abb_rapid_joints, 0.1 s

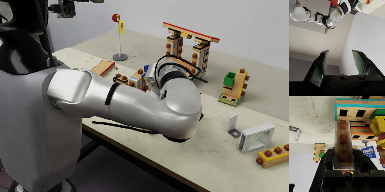R joints -49 -79 36 -25 -59 -43 50, 300 -162 111, 63 8 -77, -12 99 1, 31. L joints -104 80 -48 7 83 -60 65, 231 46 372, -4 -97 -26, 97 3 -25, 49. Camera -253 -467 541, 67 49 -55, 59 -81 0
T_ROB_R: MoveAbsJ [-49.2,-79.2,35.8,-25.3,-58.5,-42.8,50.1], vmax, fine, tool0;
T_ROB_R: g_MoveTo 31.3;
T_ROB_L: MoveAbsJ [-104.3,79.6,-47.6,6.9,83.4,-59.8,64.7], vmax, fine, tool0;
T_ROB_L: g_MoveTo 48.8;

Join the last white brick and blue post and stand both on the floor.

T_ROB_R: MoveAbsJ [-49.1,-79.7,35.7,-23.5,-58.5,-44.3,47.2], vmax, fine, tool0;
T_ROB_R: g_MoveTo 0.0;
T_ROB_L: g_MoveTo 49.8;
